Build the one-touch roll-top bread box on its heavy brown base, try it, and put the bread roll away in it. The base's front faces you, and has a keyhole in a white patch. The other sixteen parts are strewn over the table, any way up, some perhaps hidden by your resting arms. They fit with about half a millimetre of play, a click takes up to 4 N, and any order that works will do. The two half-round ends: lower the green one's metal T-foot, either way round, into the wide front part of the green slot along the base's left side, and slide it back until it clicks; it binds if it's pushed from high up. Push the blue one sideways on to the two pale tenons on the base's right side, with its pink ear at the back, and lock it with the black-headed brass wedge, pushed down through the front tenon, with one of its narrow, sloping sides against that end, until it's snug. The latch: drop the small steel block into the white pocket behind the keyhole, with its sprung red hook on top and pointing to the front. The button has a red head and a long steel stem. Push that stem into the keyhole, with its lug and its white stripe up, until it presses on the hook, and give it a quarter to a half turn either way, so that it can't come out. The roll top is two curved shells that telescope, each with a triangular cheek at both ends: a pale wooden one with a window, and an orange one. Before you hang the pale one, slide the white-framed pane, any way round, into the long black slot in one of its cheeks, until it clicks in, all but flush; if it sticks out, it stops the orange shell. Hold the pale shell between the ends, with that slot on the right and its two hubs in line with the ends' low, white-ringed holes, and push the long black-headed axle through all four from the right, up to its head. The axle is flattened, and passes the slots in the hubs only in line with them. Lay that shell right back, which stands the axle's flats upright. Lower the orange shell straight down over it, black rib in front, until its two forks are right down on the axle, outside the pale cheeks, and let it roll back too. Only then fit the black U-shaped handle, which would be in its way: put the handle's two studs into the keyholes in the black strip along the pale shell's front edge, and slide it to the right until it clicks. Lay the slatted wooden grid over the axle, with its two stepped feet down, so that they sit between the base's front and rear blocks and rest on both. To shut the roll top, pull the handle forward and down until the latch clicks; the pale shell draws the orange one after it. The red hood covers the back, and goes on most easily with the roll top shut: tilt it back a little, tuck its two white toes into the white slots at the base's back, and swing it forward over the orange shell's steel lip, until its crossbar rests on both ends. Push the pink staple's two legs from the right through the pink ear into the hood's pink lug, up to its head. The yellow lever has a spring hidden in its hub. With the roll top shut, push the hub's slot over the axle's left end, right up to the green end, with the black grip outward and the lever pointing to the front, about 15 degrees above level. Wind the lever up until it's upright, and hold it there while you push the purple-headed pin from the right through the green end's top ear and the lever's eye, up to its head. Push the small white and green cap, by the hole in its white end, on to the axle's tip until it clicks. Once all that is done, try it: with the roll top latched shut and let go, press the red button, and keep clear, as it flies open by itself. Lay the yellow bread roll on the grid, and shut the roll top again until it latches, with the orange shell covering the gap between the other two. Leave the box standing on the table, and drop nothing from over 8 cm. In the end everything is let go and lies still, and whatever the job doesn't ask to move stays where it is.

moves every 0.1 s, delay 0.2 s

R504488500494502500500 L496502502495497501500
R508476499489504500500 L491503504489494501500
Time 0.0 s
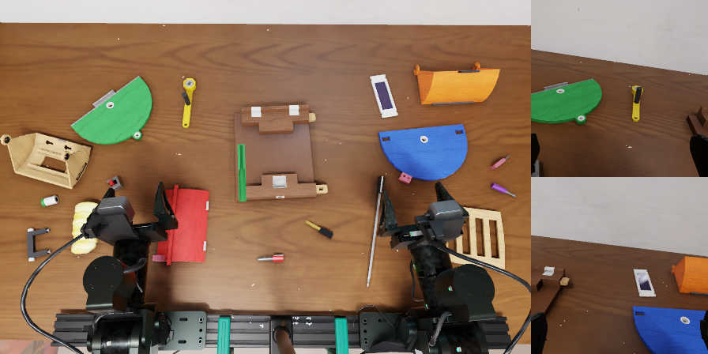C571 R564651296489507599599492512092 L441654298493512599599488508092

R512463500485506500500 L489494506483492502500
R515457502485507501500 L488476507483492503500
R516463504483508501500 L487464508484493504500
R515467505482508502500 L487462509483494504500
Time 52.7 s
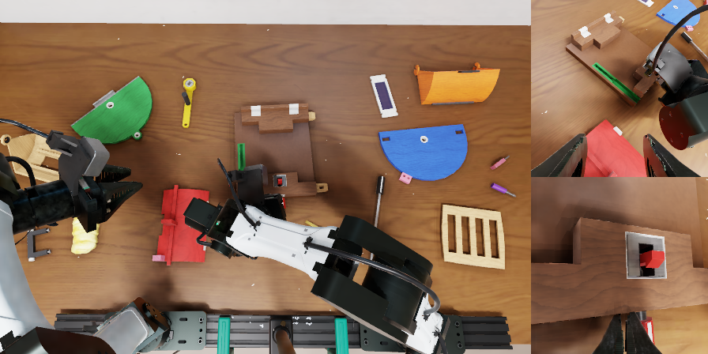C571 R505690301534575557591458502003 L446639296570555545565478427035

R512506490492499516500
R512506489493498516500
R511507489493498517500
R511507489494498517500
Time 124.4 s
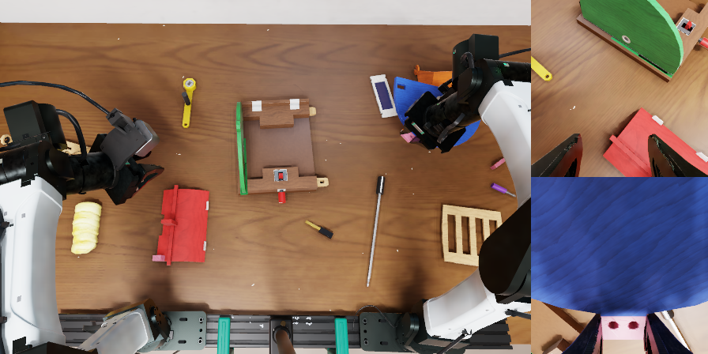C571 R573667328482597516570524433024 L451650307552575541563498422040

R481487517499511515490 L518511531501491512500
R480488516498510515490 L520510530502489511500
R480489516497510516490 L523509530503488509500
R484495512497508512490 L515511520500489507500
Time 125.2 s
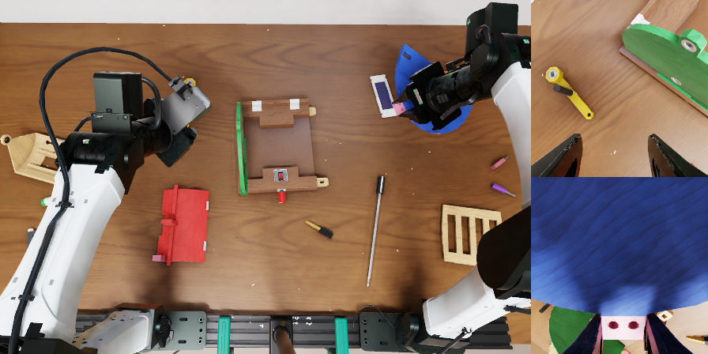C571 R564653337464589526547542422024 L464651327531577556568524430040

R484493511496506513490 L521506512503490500500
R483491511495506514490 L525501513506490498500
R481486513496507516490 L533498515508490497500
R484492510496505513490 L524503510504491498500
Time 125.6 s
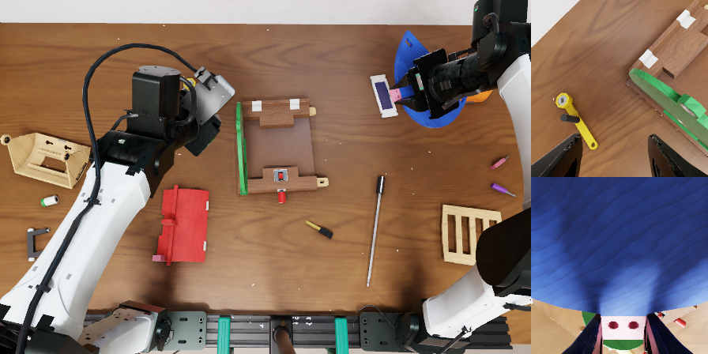C571 R560645340454584531534548419024 L475648334527569567572532438040

R484491509495505515490 L523504508504490497500
R483488510494505516490 L528499508506490495500
R481484512494506518490 L536496507508490493500
R479480511494506519490 L537497503507490491500
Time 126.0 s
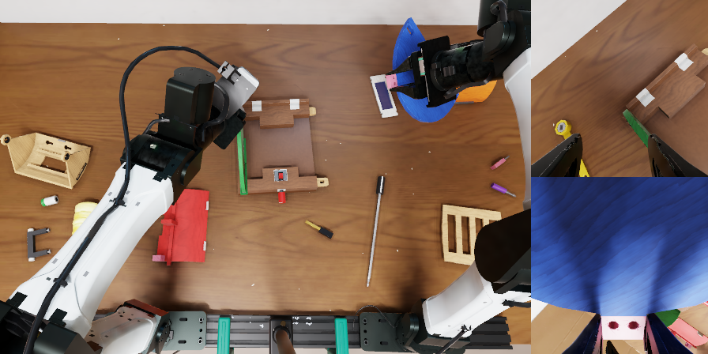C571 R556638343447578534523552417024 L485644338527560576577533446040

R478479509493505521490 L535498501506490489500
R479480508493504520490 L532499500506490490500
R479479507492503521490 L532498497505490488500
R479478506491503522490 L533498494505491487500
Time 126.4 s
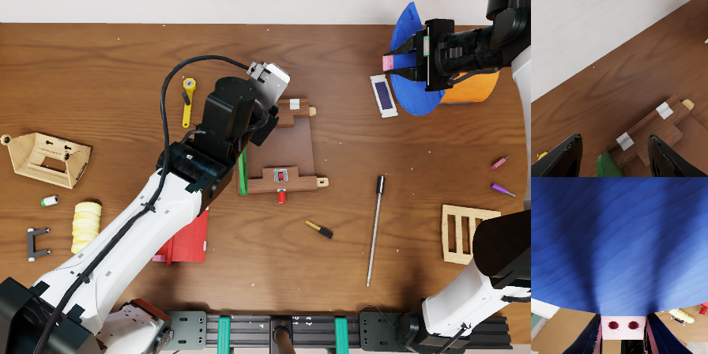C571 R551628345437568537509553416024 L500639339530546583583530453040

R480481506491502521490 L528499494504492488500
R480479504491501522490 L528500492504492487500
R479476503490500523490 L531500490504492485500
R481480504491499520490 L527503491502493487500
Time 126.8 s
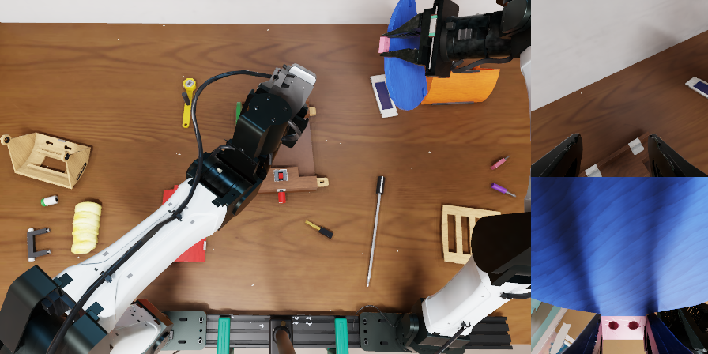C571 R547618346427557538495551414024 L512634337533533588589520459040

R481482503491498521490 L526504488501493486500
R480485502491496523490 L528502486502493484500
R484491501492496520490 L523504487501494487500
R488501499491496514490 L524508485500495486500
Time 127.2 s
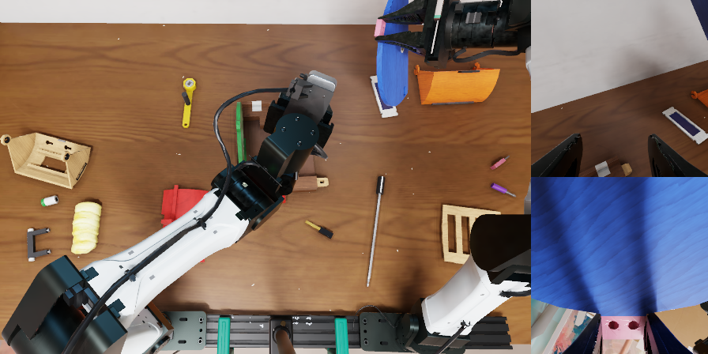C571 R542608346419545537486546412024 L522630333535521591593506463040

R492506497491497509490 L525507483501494482500
R494506498494497506490 L520509486499496487500
R495507499496497504490 L520514485498496487500
R496508500496497504490 L520512486499496485500
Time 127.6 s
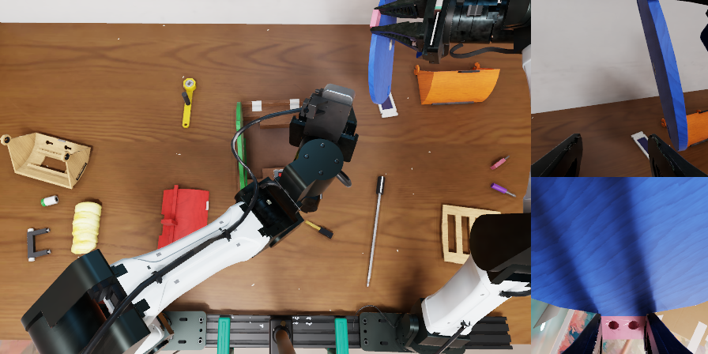C571 R540605347414537535482541411024 L530627328537510592593491464040

R496508500497498503490 L520514486498497488500
R497509501497498503490 L517522489497497491500
R498508502497499502490 L514522494498497491500
R499504502 L514524495498497493500
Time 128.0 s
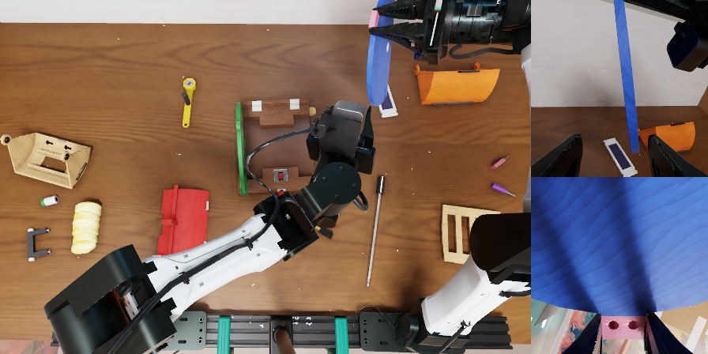C571 R539605346412535533482539410024 L538627323538503593590474464040

R500504503 L512525495497498496500
R500505503 L508520499497498498500
R500505503 L506516502498498499500
R500504502 L505515505
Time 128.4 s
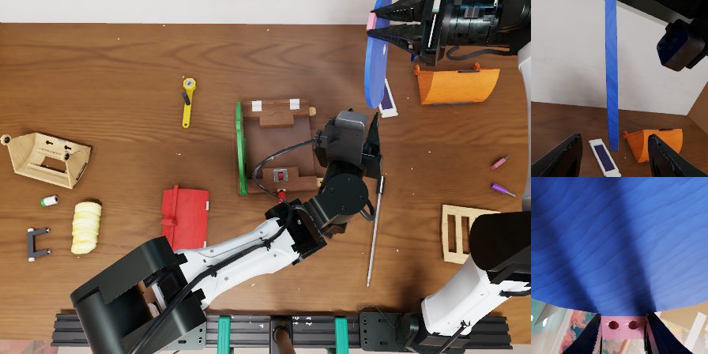C571 R538606346411534532482538409024 L542630322537499593587466465040

R500502501 L505514507498498501500
L505512508
L505507507
L505504507
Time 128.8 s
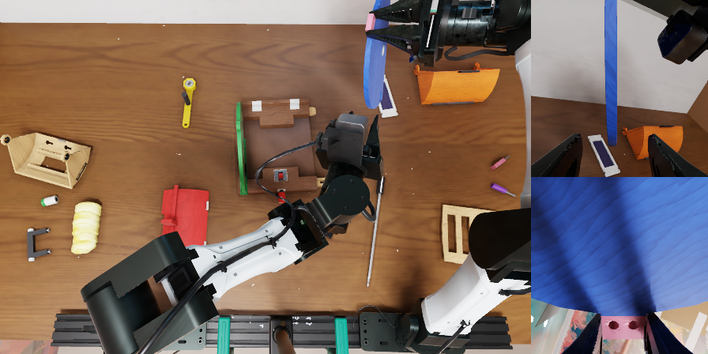C571 R538607346411534531482537409024 L542633322537500593587465465040

L504502506
L504501505
L504501505
L504501505
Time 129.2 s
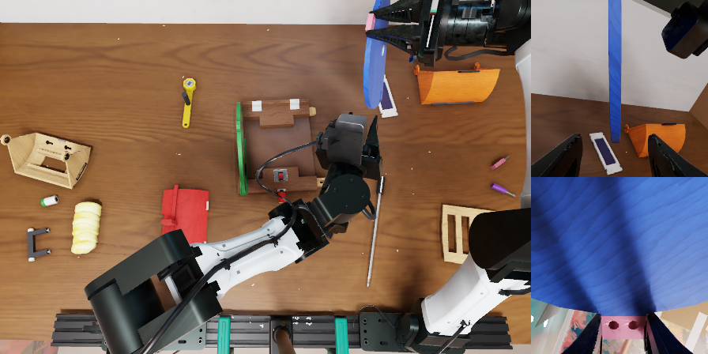C571 R538607346411534531482537409024 L543635323537501593587465466040

L503501504
L501501502
hold
hold
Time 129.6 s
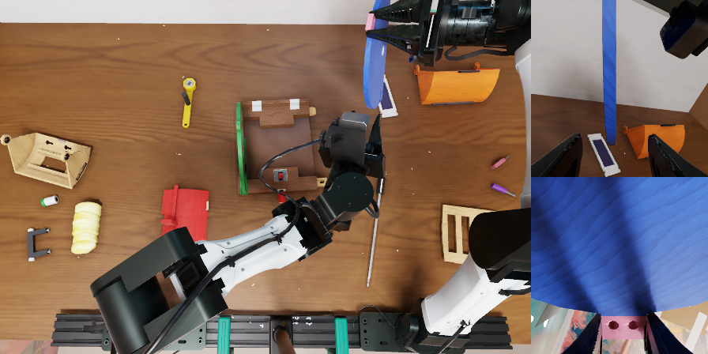C571 R538607346411534531482537409024 L544635324537501593587465466040

hold
L499501504500498500500
L499501506500498501500
L499501506
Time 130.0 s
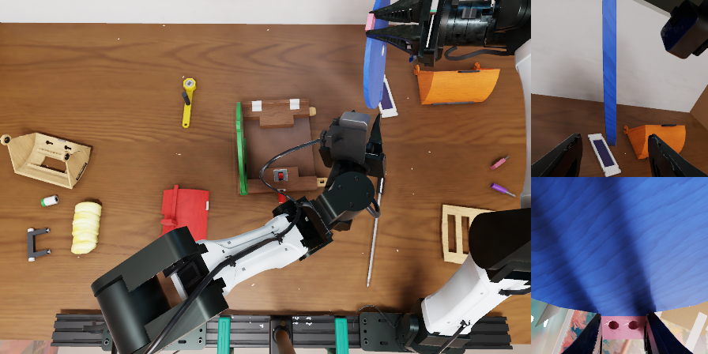C571 R538607346411534531482537409024 L544635324536501593587465466040

L499500503
hold
hold
hold
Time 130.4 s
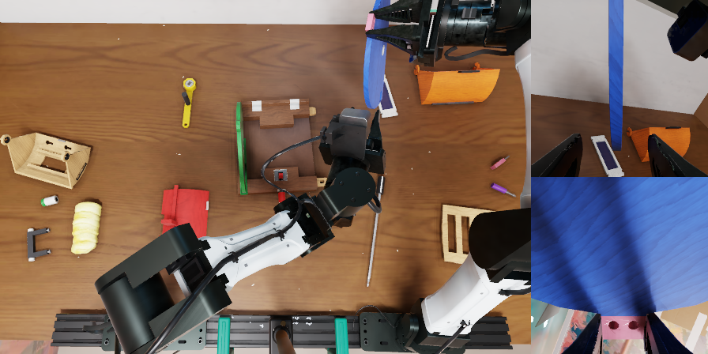C571 R538607346412534531482537409024 L544635326535501594588465468040

L501500503
L503500507
L503500509
L504500509
L505500508
L506500508
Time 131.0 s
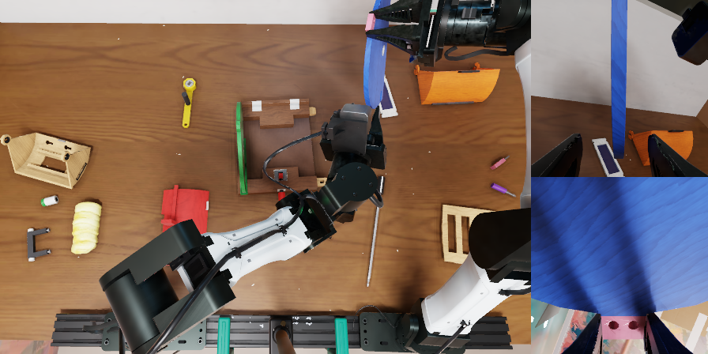C571 R538607346412534532482537409024 L544635328533501594588465469040

L506501508
L507501508
L507501508
L508500507
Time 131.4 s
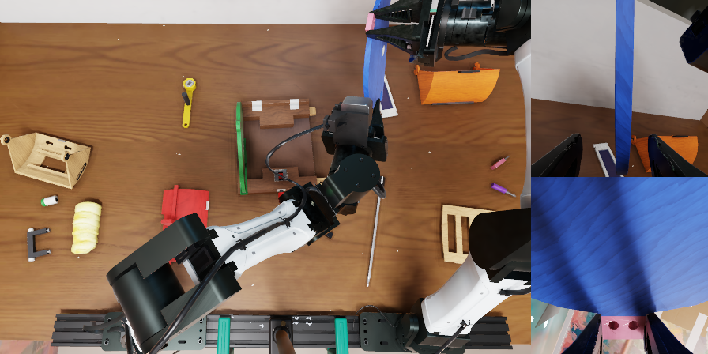C571 R538607346412534532482537409024 L544635331532501595589465471040

L507500505
L507500505
L507501505
L506501504
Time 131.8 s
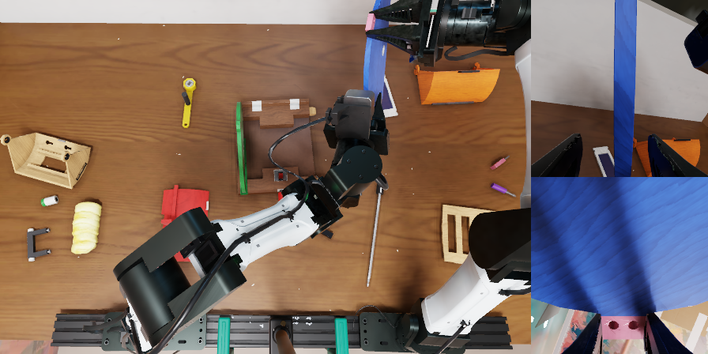C571 R538607346412534532482537409024 L546635334532501595589465471040

L505501502
L505501500
L505500499
L504501499
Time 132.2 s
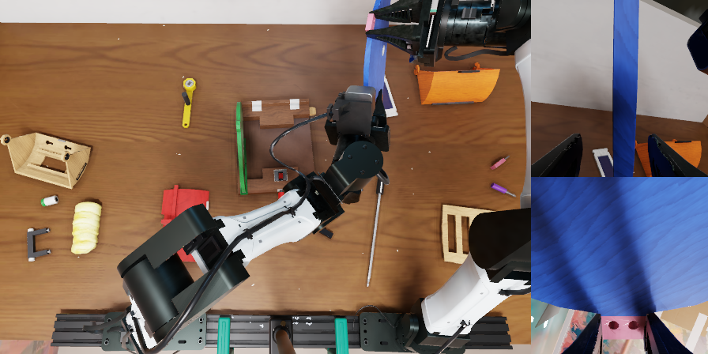C571 R538607346412534532482537409024 L546635336532501595589465471040

L504501499
L503501499
L502501499
hold
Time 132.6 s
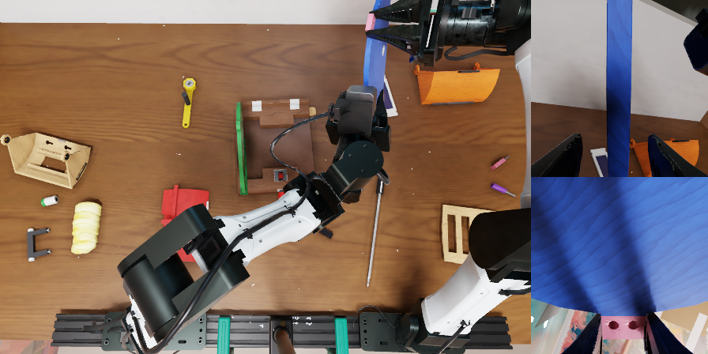C571 R538607346412534532482537409024 L547635335533501594588465469040

hold
L500501500501499500461
L500500500501499500461
L499500500501499500485
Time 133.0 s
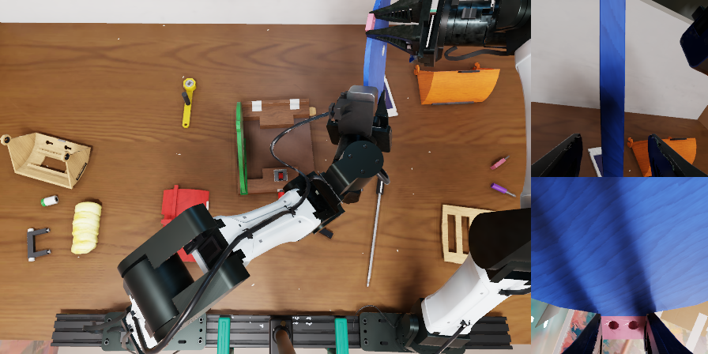C571 R538607346412534532482537409024 L547635335534501594588465468028

L500499500501500500493
L500499500500500500493
L500500500500500500493
L500499499
L500499499
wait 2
R500500500500500500525
R500500500500500500525
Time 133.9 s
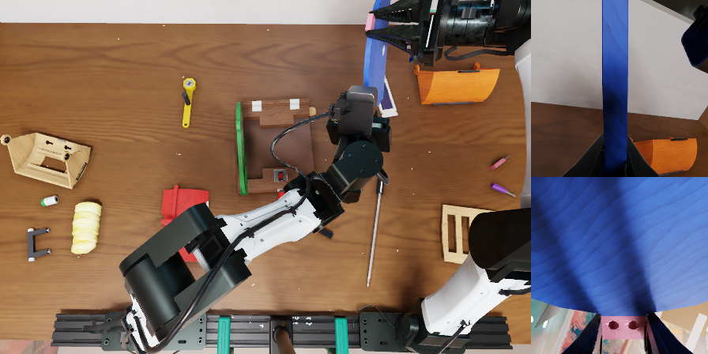C571 R538607346412534532482537409024 L547635335534501594588465468008

R501500500500500500516
hold
hold
hold
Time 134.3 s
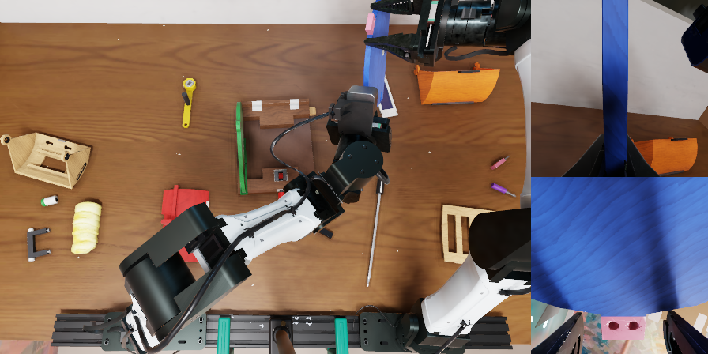C571 R538607346412534532482537409048 L547636335534501594588465468008

R505498499
R509497498
R512494498
R516492499504500500500
R516490499505500500500
R514491498505500499500
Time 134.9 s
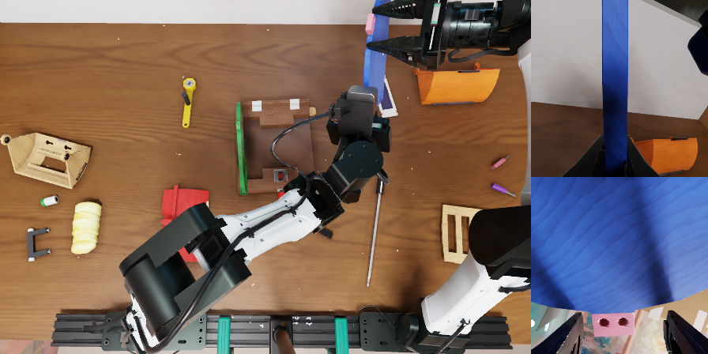C571 R540607345411535530482533407048 L547636335534501594588465468008

R512491499504500499500
R512492499504500500500
R512493500504500500500
R512493499504500500500
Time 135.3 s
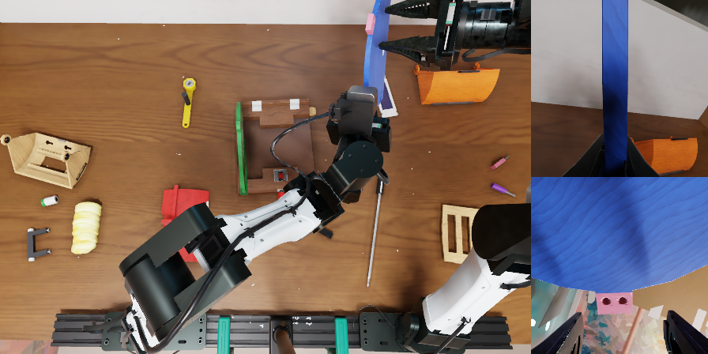C571 R543606344412535530482534408048 L547636335534501594588465468008

R511493500504500499500
R508494500504500499500
R506495501504500500500
R504496501503500500500
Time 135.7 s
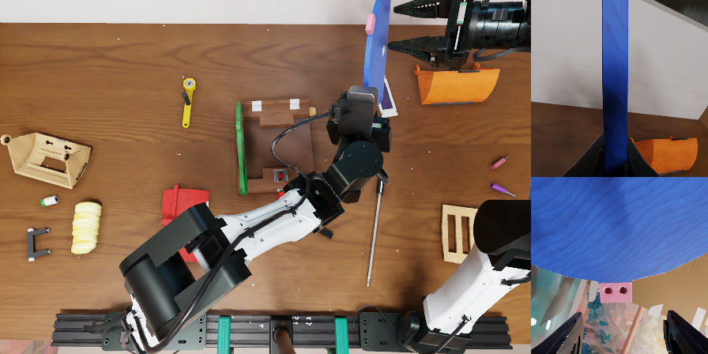C571 R546605343412535531482534408048 L547636335534501594588465468008

R504496501
R504497501
R504497501
R503497501
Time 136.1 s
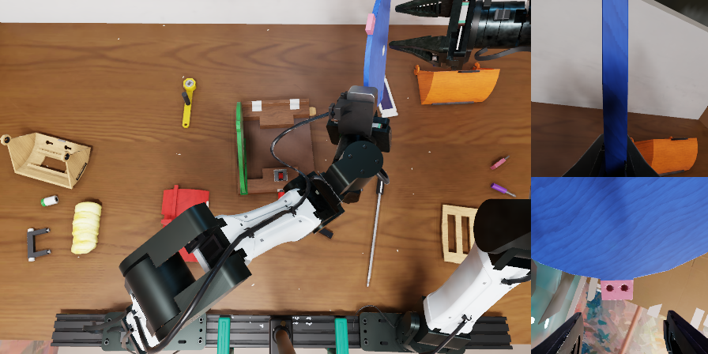C571 R546604343411535531482536408048 L547636335534501594588465468008

R502498501
hold
hold
hold
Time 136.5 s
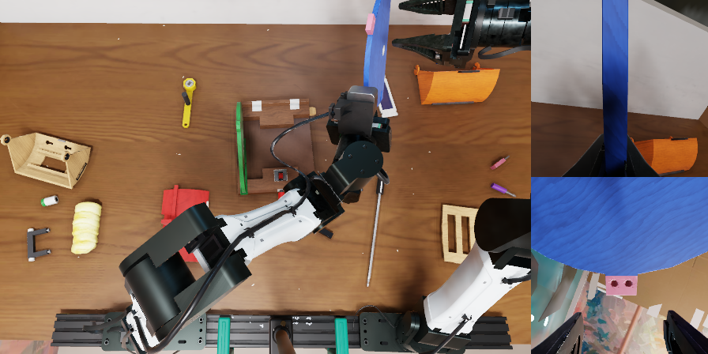C571 R547603343412534532482537409048 L547636335534501594588465468008

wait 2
R512507505503501497500
R524515510507502494500
R532518509512503488500 L508504501495501503493
R533517504515504483500 L517507502490502505493
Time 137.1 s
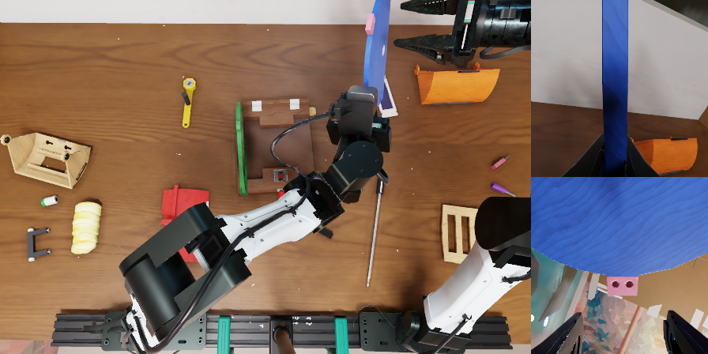C571 R549604344412535532482538409048 L547636335534501594588465469008

R529516497516503480500 L524508504487503504493
R528512490516503478500 L529506505486503500493
R526503483518502476500 L529520501484503502493
R525499481519502475500 L527533499482503503493
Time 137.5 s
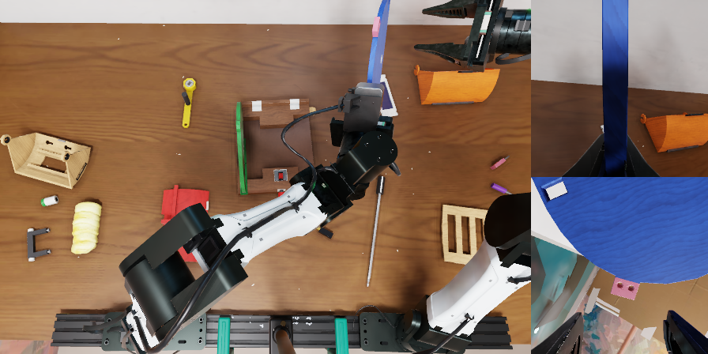C571 R560611347418541540484551415048 L549641337533518593592471473008

R524501480518502474500 L523538496481501504493
R525504480516502473500 L519535495481500504493
R525507479514502473500 L515530492482498503493
R526508479513502473500 L513528491482497503493
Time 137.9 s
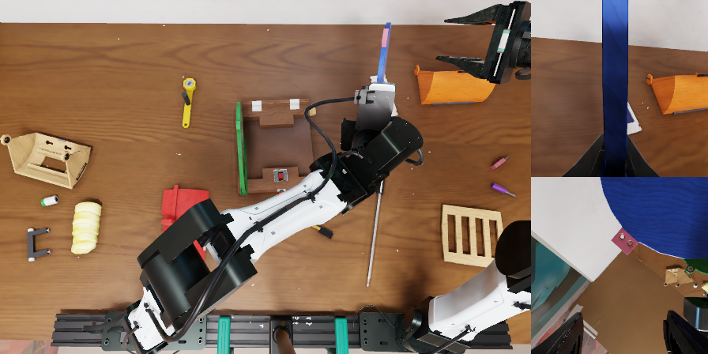C571 R568611342429549550495567426048 L554652335531542585595476478008

R526508478512502472500 L508528489482496504493
R526508477512502472500 L505528487483495504493
R525508476511502471500 L500528485483494505493
R525509474510502471500 L498527484484493506493
